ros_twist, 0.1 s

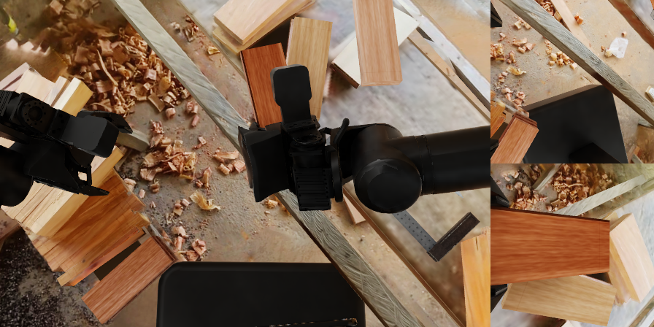R 420 -70 361, 57 5 -82, 9 -100 0, 74. L 392 212 334, -21 -45 -87, -91 42 0, 105. Camera 191 18 1119, 22 -3 -98, -12 -99 0

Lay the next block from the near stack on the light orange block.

right_twist: {linear: {x: 0.133, y: -0.104, z: -0.003}, angular: {x: -0.01, y: -0.03, z: -0.91}}
right_gripper: {position: 0.033}
left_twist: {linear: {x: 0.001, y: 0.008, z: 0.002}, angular: {x: 0.04, y: 0.00, z: 0.00}}
left_gripper: {position: 0.105}
